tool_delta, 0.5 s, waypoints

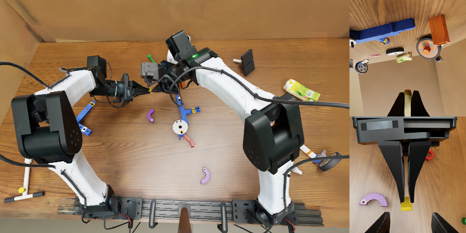R -99 578 362, -70 71 12, -6 -22 97, 39. L -138 624 364, 86 48 15, -7 -18 98, 6. Camera 748, -4 92 38, 100 5 0

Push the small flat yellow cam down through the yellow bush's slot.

R494496507501498502499 L500500500500500501494
